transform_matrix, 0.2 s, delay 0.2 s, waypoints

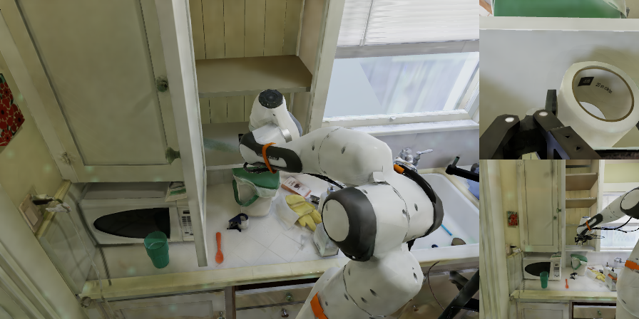R 559 -257 421, 47 -27 -84, 52 85 1, 61. Camera -132 365 1077, 62 -49 -61, -62 -78 0
matrix: -0.715 0.522 0.466 0.559 0.445 0.853 -0.273 -0.257 -0.540 0.012 -0.842 0.421; gripper: 0.061

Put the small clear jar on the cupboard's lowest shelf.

matrix: -0.710 0.519 0.476 0.588 0.438 0.855 -0.278 -0.282 -0.551 0.011 -0.834 0.400; gripper: 0.021
